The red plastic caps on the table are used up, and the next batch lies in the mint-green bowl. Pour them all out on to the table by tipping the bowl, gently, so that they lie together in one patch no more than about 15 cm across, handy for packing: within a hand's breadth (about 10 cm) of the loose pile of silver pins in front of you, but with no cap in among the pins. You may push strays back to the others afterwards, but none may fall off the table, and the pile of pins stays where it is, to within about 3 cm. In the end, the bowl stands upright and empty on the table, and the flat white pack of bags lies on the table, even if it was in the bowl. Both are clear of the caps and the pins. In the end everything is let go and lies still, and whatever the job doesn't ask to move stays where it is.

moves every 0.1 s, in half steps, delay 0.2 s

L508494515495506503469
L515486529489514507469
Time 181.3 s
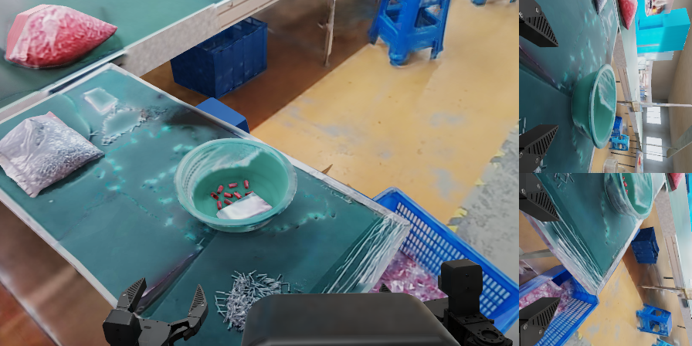C547 R569689350487560579599502515108e606667226 L455689354515526596599499485108e434665208

L522464550488522509473e422528580
L524460560484526512486e413536612
L523454564485526514500
L524454566486526511500
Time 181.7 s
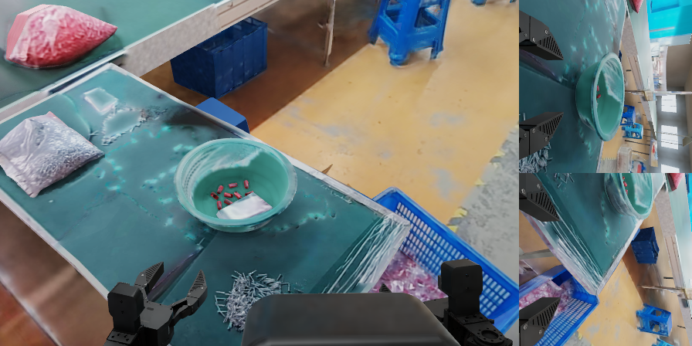C547 R569689350487560579599502515108e606667226 L459688360525537589596500473078e425669219

L524456568487526513500
L521462571485526514500
L526466570482528512500
L524472570480528513500
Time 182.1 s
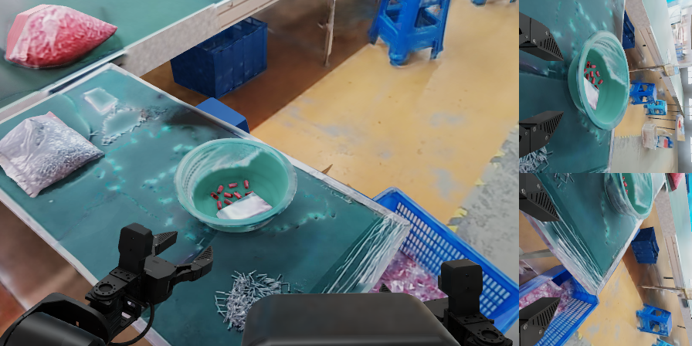C547 R569689350487560579599502515108e606667226 L464683372537552577589503455077e413673250

L527480572480528513500
L527486572480528513500
L528494567478528513500e474394627
L524500568479526515500e488388618
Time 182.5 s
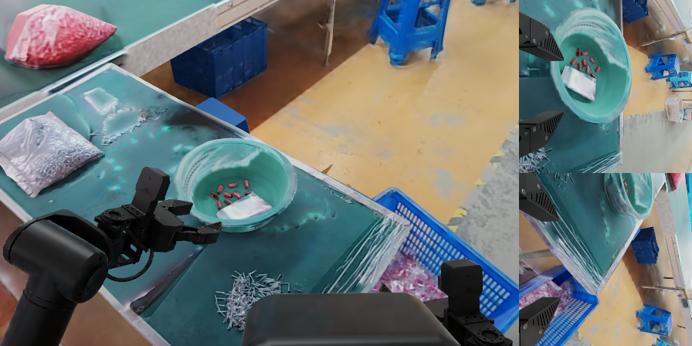C547 R569689350487560579599502515108e606667226 L470679385547566559577502437077e406663282

L522506567479526515500
L523510563481526515500
L514506542488516509500
L510506535490512509500
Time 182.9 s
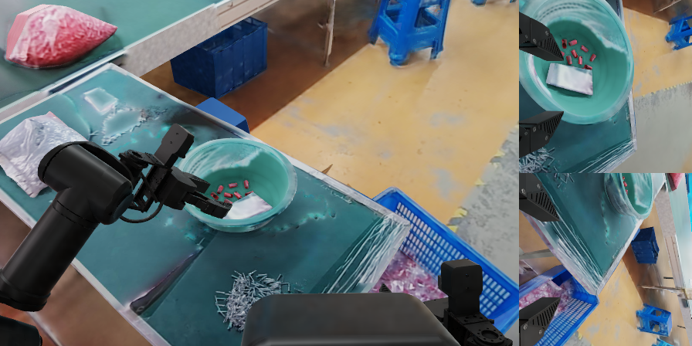C547 R569689350487560579599502515108e606667226 L476680397550578537563497422077e406644305

L512510534488514509500
L514508536490514509500
L507506529491510506500
L503504522493508504500
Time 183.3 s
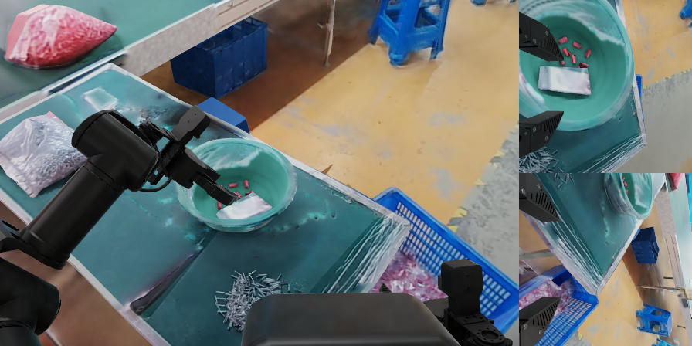C547 R569689350487560579599502515108e606667226 L479682404549584525554493416077e413634317

L505504519495508503500
L504504518495506505500
L506504515495504505500
L505502513495506503500
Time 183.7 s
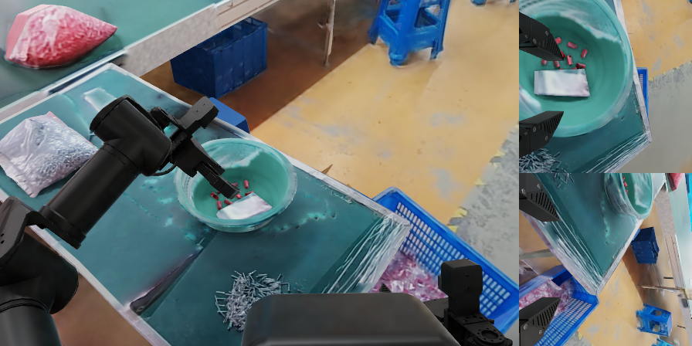C547 R569689350487560579599502515108e606667226 L481683409548586517548490413077e420629323

L503502514497506503500
L501502514497504503500
L502500508
L499500504
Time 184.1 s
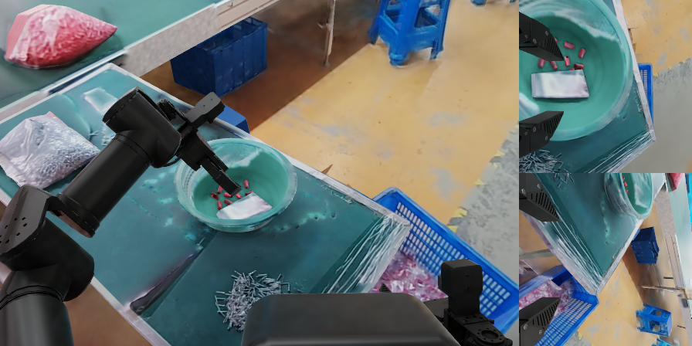C547 R569689350487560579599502515108e606667226 L482684411547587512545488411077e426626326

hold
hold
hold
L517504504502496501505
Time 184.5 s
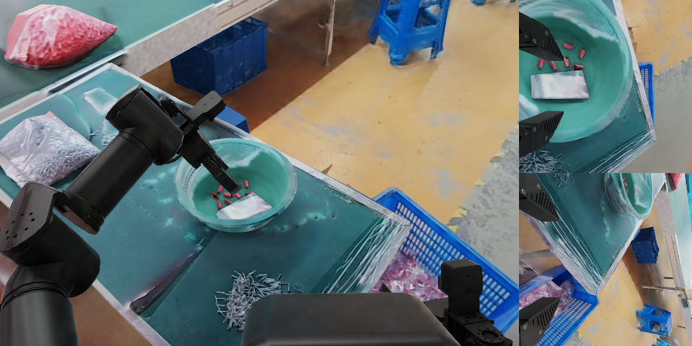C547 R569689350487560579599502515108e606667226 L482684412547588511545488411077e428625327

L532508507505490503505
L542532503502494500500
L535556502500496500500
L521574503
L517570502
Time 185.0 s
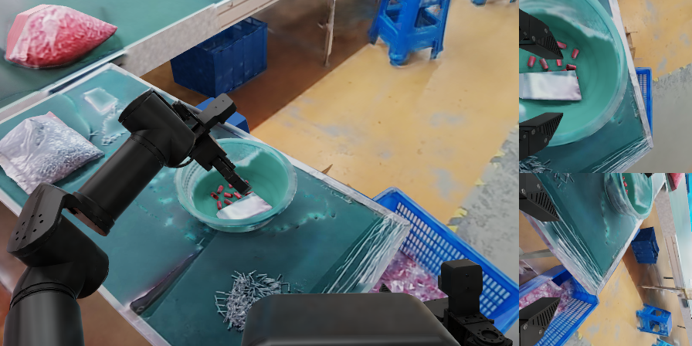C547 R569689350487560579599502515108e606667226 L487688414545588516549491413081e431627327

L504546501
L504540499
L505540503
L506544499
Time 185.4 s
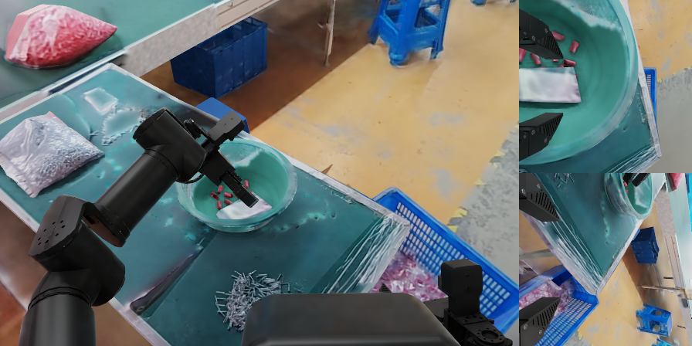C547 R569689350487560579599502515108e606667226 L490699414544588516550491414081e435632327

L502532500
L502528500
L502524500
L500522498
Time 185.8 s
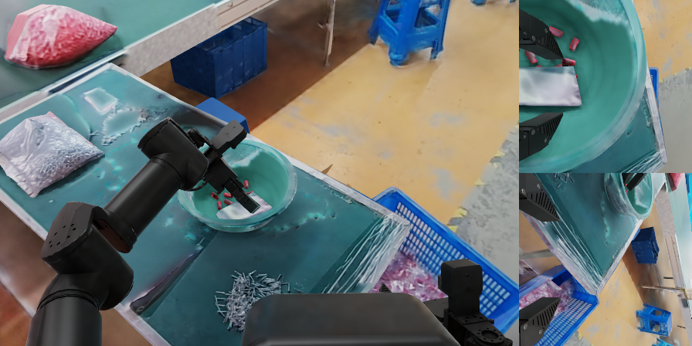C547 R569689350487560579599502515108e606667226 L491705415544588516550490414081e438635327

L500520498
L500520498
L500520498
L500518498
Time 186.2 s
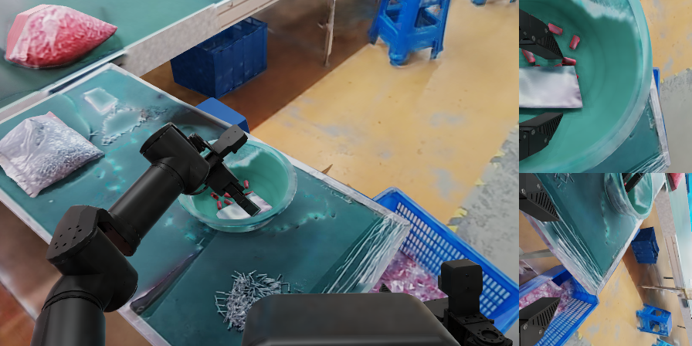C547 R569689350487560579599502515108e606667226 L491709415545588516550490414081e439636327

L500512498
L500508498
L500506500
L500504500
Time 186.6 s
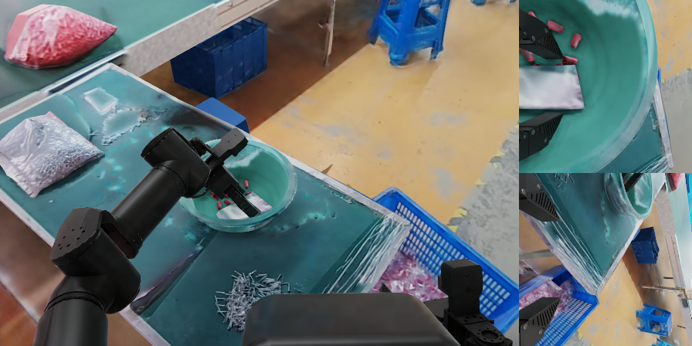C547 R569689350487560579599502515108e606667226 L491711415544588516550490414081e440637327

hold
hold
hold
L500502498500500500460
L500502500500500500460
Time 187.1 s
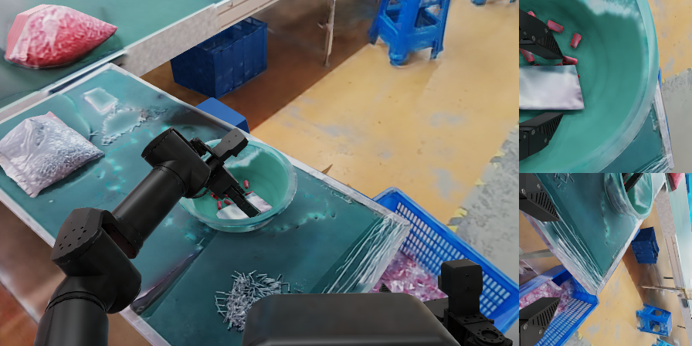C547 R569689350487560579599502515108e606667226 L491711415544588516550490414081e440637327

L500500500500500500460
L500500498500500500460
L500500498500500500460
L500500500500500498460
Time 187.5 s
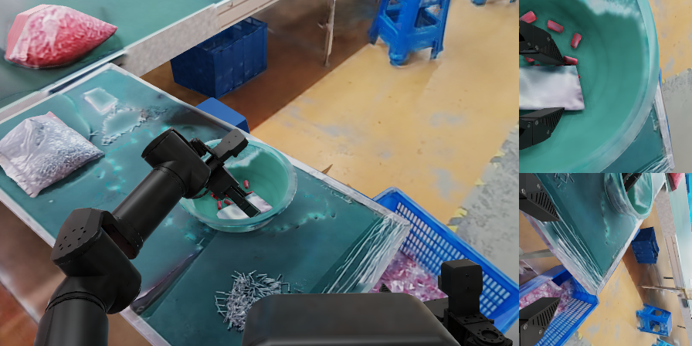C547 R569689350487560579599502515108e606667226 L491711415544588516550491414066e440637327

hold
hold
hold
hold
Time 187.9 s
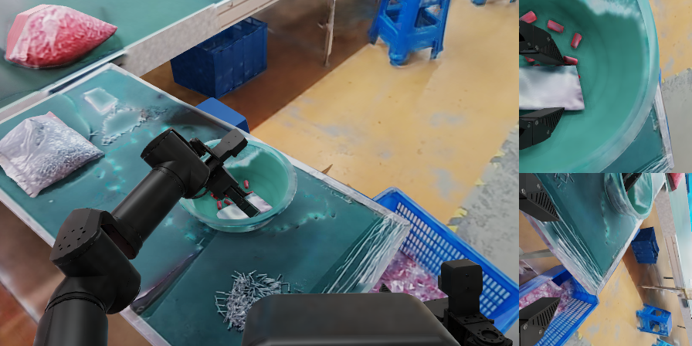C547 R569689350487560579599502515108e606667226 L491711415545588516550490414066e440637327

L498484499
L495466497
L494442499
L495424503
L495418503
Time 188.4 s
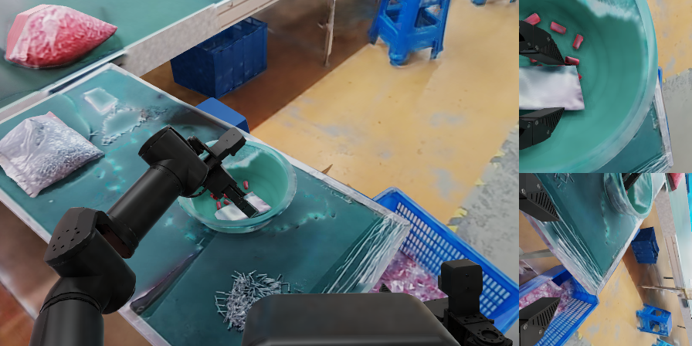C547 R569689350487560579599502515108e606667226 L490708413544588515550489414066e437636327

L493420504
L489422498
L487424495504504499490
L478434483504506499490
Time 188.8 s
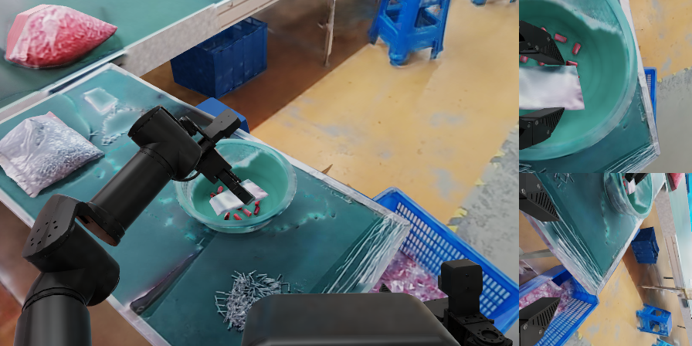C547 R569689350487560579599502515108e606667226 L488694413545588515550489414066e432631327

L469444472502506501490
L460466460502508501490
L459478454502512500490
L455492449500512500490
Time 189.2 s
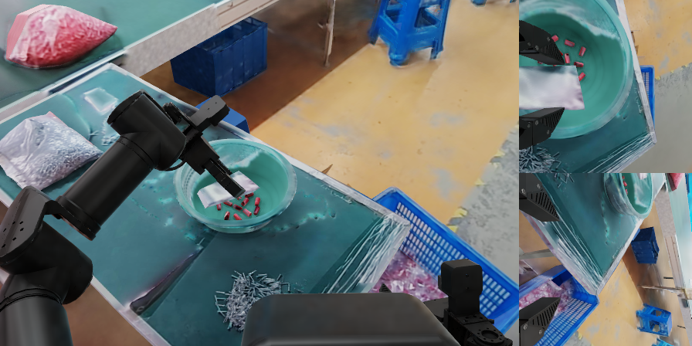C547 R569689350487560579599502515108e606667226 L482683408545588514547490413066e423627324

L457498448500510500490
L459500448500510500490
L457498448502512500490
L457496448502512500490
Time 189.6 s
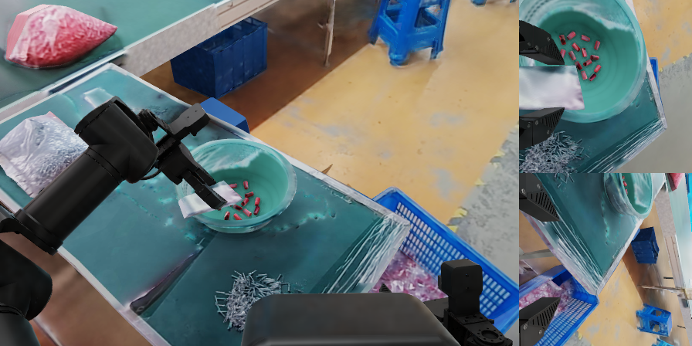C547 R569689350487560579599502515108e606667226 L473682398546588511541490409066e411627317

L455498449500510500490
L457498448500510500490
L455496449500510500490
L455500449500512500490
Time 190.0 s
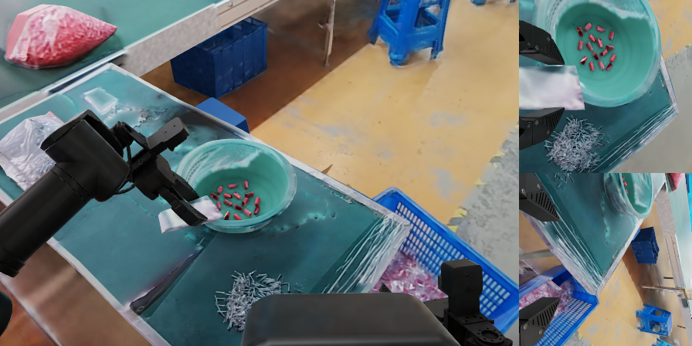C547 R569689350487560579599502515108e606667226 L463682387546588508534490407066e400626308

L458504450502512500490e464502451
L463522453502508500490e469508454
L466536459500508500490
L480552474
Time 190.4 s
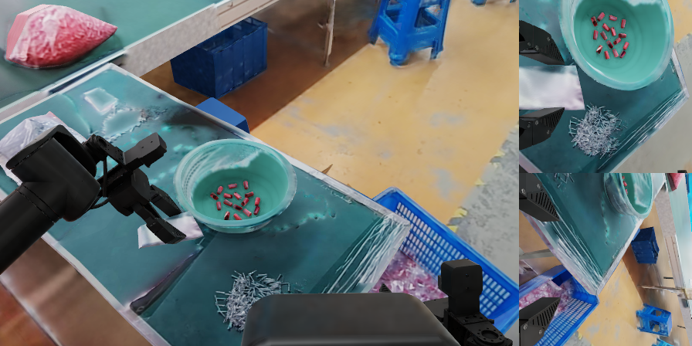C547 R569689350487560579599502515108e606667226 L454683377547588505527491404066e392626299

L489564486
L496572493
L497568497
L500542498
